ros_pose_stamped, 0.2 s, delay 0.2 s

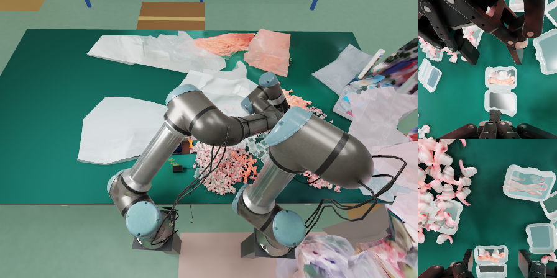R 478 -356 42, 42 -3 -91, 6 100 0, 63. L 564 -354 46, -10 -51 -85, 1 86 -51, 0. Camera -154 31 1078, 49 1 -87, 5 -100 2
right_pose: {position: {x: 0.4784, y: -0.3558, z: 0.0420}, orientation: {x: 0.030, y: 0.976, z: -0.008, w: 0.216}}
right_gripper: {position: 0.0629}
left_pose: {position: {x: 0.5638, y: -0.3540, z: 0.0460}, orientation: {x: -0.017, y: -0.963, z: 0.266, w: 0.047}}
left_gripper: {position: 0.0000}

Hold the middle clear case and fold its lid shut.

right_pose: {position: {x: 0.4866, y: -0.3586, z: 0.0417}, orientation: {x: 0.020, y: 0.976, z: -0.006, w: 0.217}}
right_gripper: {position: 0.0627}
left_pose: {position: {x: 0.5772, y: -0.3569, z: 0.0459}, orientation: {x: -0.010, y: -0.964, z: 0.263, w: 0.046}}
left_gripper: {position: 0.0001}
